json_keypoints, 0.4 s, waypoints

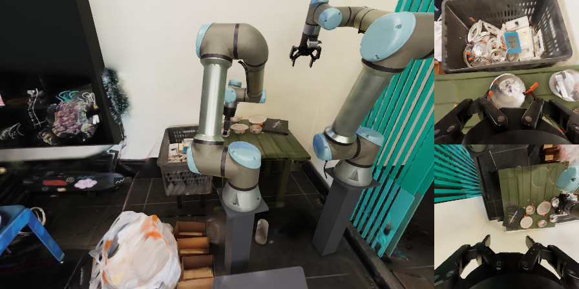R 460 -231 420, 30 -11 -95, 34 94 0, 88. L 568 163 25, 5 17 -98, 95 -30 0, 85. Camera -581 531 603, 84 -23 -49, -26 -96 0
{"right": {"points": [424.3, -218.6, 534.3, 441.5, -281.8, 420.3, 478.1, -180.6, 420.5]}, "left": {"points": [562.0, 142.7, 143.0, 618.4, 147.0, 24.9, 518.4, 178.8, 24.9]}}

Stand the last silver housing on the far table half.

{"right": {"points": [424.2, -218.5, 534.3, 441.3, -281.8, 420.3, 478.0, -180.7, 420.5]}, "left": {"points": [562.2, 142.5, 134.0, 619.8, 146.6, 15.8, 517.2, 179.1, 16.0]}}
